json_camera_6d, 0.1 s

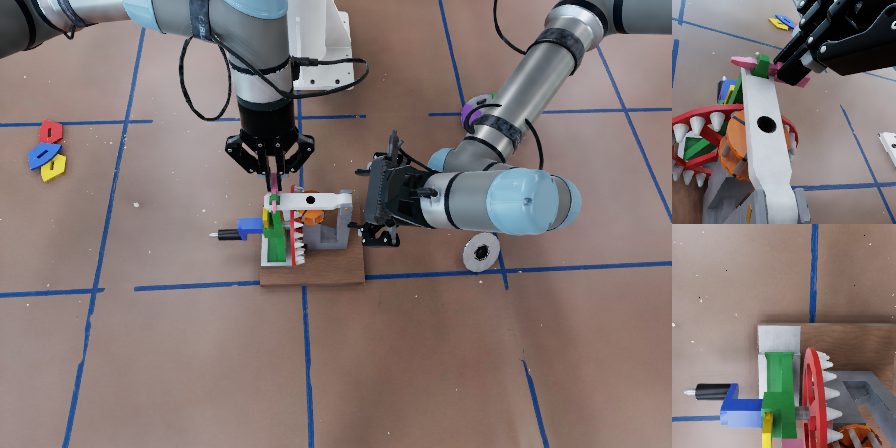R -99 -68 692, -3 65 76, 100 -1 5, 14. L 32 -41 732, -62 -6 78, 14 -99 4, 88. Camera 804, 4 -43 -90
{"right": {"position": [-0.099, -0.068, 0.692], "rotation": [-0.044, -0.761, 0.647, 0.999, -0.013, 0.052], "gripper": 0.014}, "left": {"position": [0.032, -0.041, 0.732], "rotation": [-0.771, -0.137, -0.622, 0.143, -0.989, 0.041], "gripper": 0.088}}

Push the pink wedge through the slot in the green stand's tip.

{"right": {"position": [-0.100, -0.065, 0.691], "rotation": [-0.044, -0.761, 0.647, 0.999, -0.014, 0.052], "gripper": 0.000}, "left": {"position": [0.031, -0.041, 0.732], "rotation": [-0.771, -0.138, -0.622, 0.144, -0.989, 0.041], "gripper": 0.087}}
